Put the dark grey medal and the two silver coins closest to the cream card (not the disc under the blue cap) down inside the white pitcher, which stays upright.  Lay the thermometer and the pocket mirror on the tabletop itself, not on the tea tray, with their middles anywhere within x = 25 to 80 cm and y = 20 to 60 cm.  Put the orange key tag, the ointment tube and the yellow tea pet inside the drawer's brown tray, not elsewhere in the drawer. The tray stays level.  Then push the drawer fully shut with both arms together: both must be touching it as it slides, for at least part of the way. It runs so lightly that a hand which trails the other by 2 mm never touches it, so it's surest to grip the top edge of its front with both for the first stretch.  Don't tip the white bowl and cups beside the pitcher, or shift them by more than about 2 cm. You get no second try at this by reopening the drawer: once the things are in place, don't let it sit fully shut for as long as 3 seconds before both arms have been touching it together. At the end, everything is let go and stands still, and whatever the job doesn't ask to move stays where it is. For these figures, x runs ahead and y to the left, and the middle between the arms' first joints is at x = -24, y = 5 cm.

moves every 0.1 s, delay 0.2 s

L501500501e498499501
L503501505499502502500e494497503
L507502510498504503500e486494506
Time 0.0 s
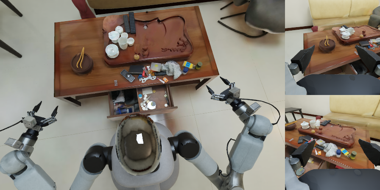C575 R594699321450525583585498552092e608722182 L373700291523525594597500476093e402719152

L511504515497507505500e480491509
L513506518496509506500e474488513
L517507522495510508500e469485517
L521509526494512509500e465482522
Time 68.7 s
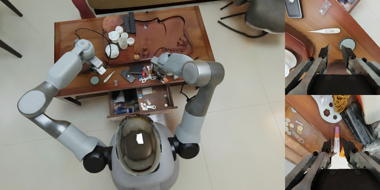C575 R531777350500600500556500583019e556629301 L424751354500600500433500426028e383657276

R500501501500500500494
R500501500500500499494
R500501500500500499494
hold
hold
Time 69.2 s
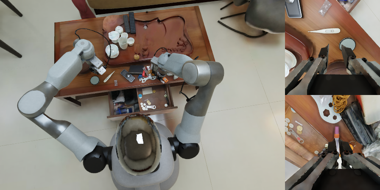C575 R531777350500600500556500583007e556629301 L424751354500600500433500426028e383657276

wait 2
R500497500
R500494500
R500483499500498500494
R500473500501496501494
R500465489501488501494
R501463477500481500494
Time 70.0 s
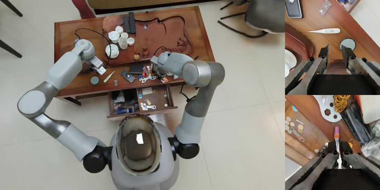C575 R531774350501600500554500584007e556627299 L424751354500600500433501426028e383657276

R499479464500477500494
R499495457500474501494
R500520453498474501494
R500535456498476501494
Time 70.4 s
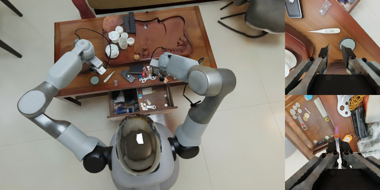C575 R531763341501600502528498596007e559619290 L424751354500600500433501426028e383657276

R500553468498485500494e517529532
R501564481498492500494e518544545
R499568489498496501494
R499567495
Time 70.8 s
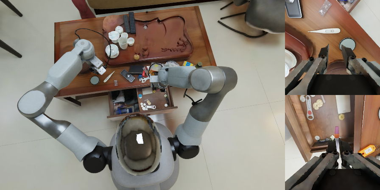C575 R532779329501600502499498600007e562625295 L424751354500600500433501426028e383657276

R500558498499499501494e503551536
R500549499e506546527
R499533500499500500494
R500521501
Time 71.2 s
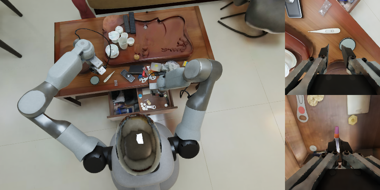C575 R532805326500600501495499600007e562644311 L424751354500600500433501426028e383657276

R500513503e507514506
R499510501e509512504
R499505501500500501516
R500501501501500501516
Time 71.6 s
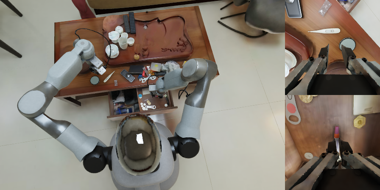C575 R531813326501600500495500600007e563653316 L424751354500600500433501426028e383657276

R501499501501501501513
R501499499500501500505
hold
hold
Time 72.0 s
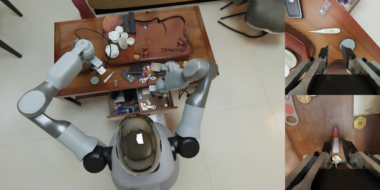C575 R531814327500600501495499600021e565655316 L424751354500600500433501426028e383657276

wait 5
R500490500
R500481500
R500461502500502500500
R500446500500503500500
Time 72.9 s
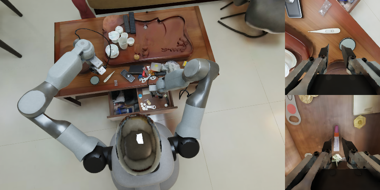C575 R531812326500600500495500600021e566652314 L424751354500600500433501426028e383657276

R499436503501503500500
R499434501501503500500
R501434506501507501500
R503435509501510501500e496454453
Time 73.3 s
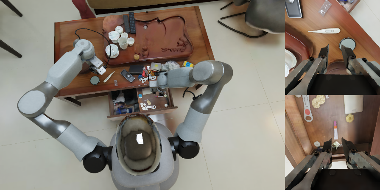C575 R532790326501600499500501600021e569636303 L424751354500600500433501426028e383657276

R507449521501518500513e487465465
R513463531502524498513
R516478536502526499510
R515487536502526499500e480495500
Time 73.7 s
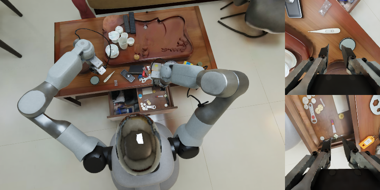C575 R533767330499600499521501598028e569621289 L424751354500600500433501426028e383657276

R515496534501526499500e472497506
R516500534501524498500
R515505528501522498500
R512507524501520498500e480506512
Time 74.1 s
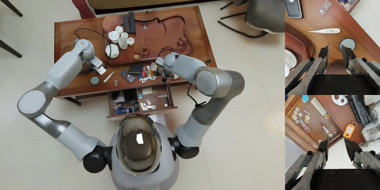C575 R537763343499600499556501583034e564619288 L424751354500600500433501426028e383657276

R507509514500514499500e478504510
R507510510501509498500
R505507505501504498500
R502503502
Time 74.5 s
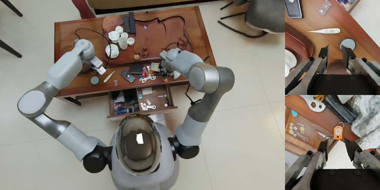C575 R541765350499600500575501566034e559621292 L424751354500600500433501426028e383657276

R501500502
hold
hold
hold
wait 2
